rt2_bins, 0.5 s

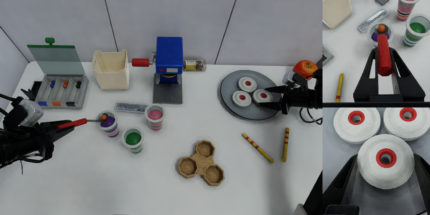R 475 -362 34, 41 71 -57, 86 -50 -1, 69. L 268 241 186, 62 -60 -51, -71 -71 -2, 15. Camera 56 0 656, 50 2 -86, 3 -100 0

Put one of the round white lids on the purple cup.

0 129 128 136 128 128 128 179 128 128 128 128 128 128 255
